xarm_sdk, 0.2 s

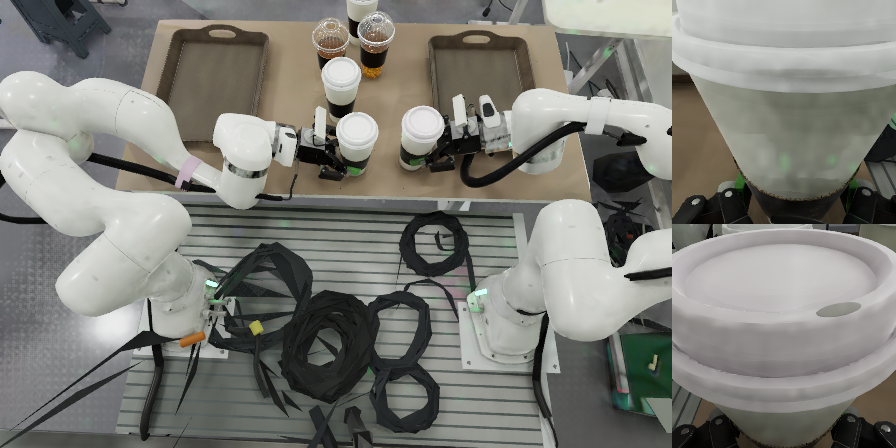R 332 -150 57, -3 93 -36, 100 3 0, 71. L 313 -21 40, 0 -95 -32, -100 0 0, 69. Camera -202 17 895, 37 1 -93, 3 -100 0
right.set_servo_cartesian([332.4, -150.1, 56.9, -179.3, -68.8, 90.8])
right.set_gripper_position(726)
left.set_servo_cartesian([313.2, -21.4, 39.9, 179.6, -71.5, -89.5])
left.set_gripper_position(707)

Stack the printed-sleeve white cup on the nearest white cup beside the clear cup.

right.set_servo_cartesian([331.6, -148.7, 87.4, -179.0, -68.4, 90.5])
right.set_gripper_position(469)
left.set_servo_cartesian([313.2, -21.2, 39.9, 179.5, -71.5, -89.4])
left.set_gripper_position(468)
